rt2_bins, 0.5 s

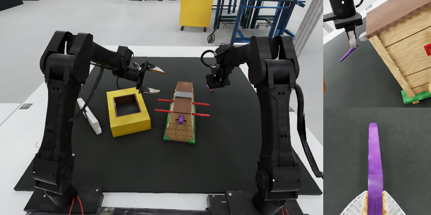R 542 -235 56, 43 8 -90, 22 -98 2, 11. L 447 32 155, -2 -96 -27, -85 16 -50, 88. Camera -208 -4 563, 76 3 -65, 4 -100 0

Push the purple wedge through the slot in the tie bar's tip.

0 105 135 140 130 131 199 255 124 114 129 130 133 129 0
